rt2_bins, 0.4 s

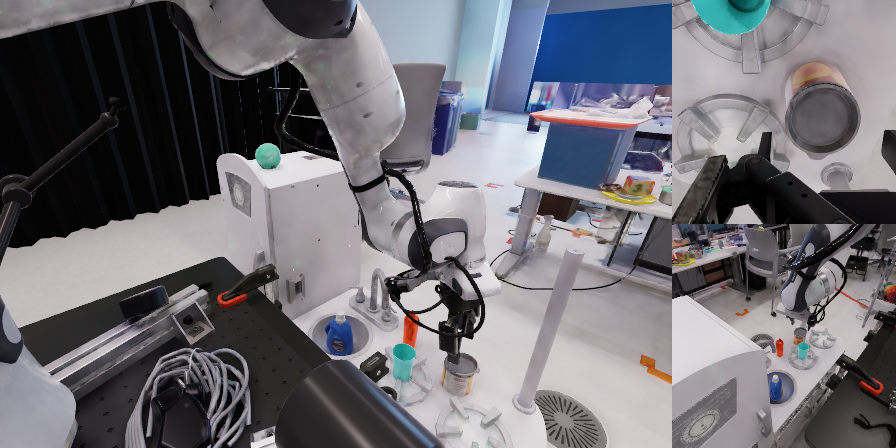R 645 -75 100, 4 -16 -99, 97 24 0, 79. Camera 135 -319 619, 55 72 -43, 79 -61 0

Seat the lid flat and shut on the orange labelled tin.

0 128 129 128 128 128 128 23
